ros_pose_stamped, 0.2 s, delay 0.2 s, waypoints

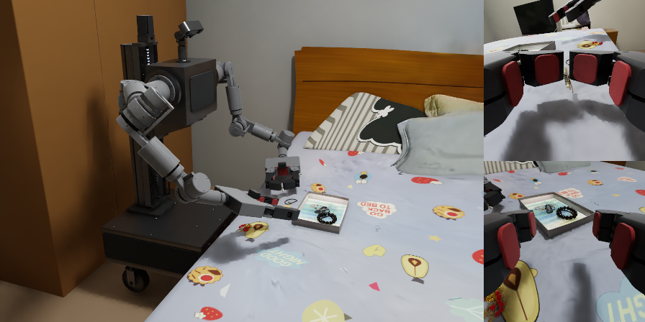R 622 -266 669, 54 75 -38, 81 -59 0, 106. L 522 83 592, 26 -96 -12, -96 -24 -16, 1. Base. Camera 975 -1688 1391, -33 88 -34, 94 35 0
right_pose: {position: {x: 0.6219, y: -0.2660, z: 0.6687}, orientation: {x: -0.739, y: -0.377, z: -0.497, w: 0.255}}
right_gripper: {position: 0.1058}
left_pose: {position: {x: 0.5222, y: 0.0835, z: 0.5920}, orientation: {x: 0.555, y: -0.501, z: 0.557, w: 0.361}}
left_gripper: {position: 0.0010}
base: {forward: 0.0000, left: 0.0000, turn_left: 0.000}

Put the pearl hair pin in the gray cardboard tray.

right_pose: {position: {x: 0.6220, y: -0.2660, z: 0.6689}, orientation: {x: -0.739, y: -0.377, z: -0.497, w: 0.254}}
right_gripper: {position: 0.1060}
left_pose: {position: {x: 0.5316, y: 0.0869, z: 0.6120}, orientation: {x: 0.554, y: -0.502, z: 0.559, w: 0.360}}
left_gripper: {position: 0.0000}
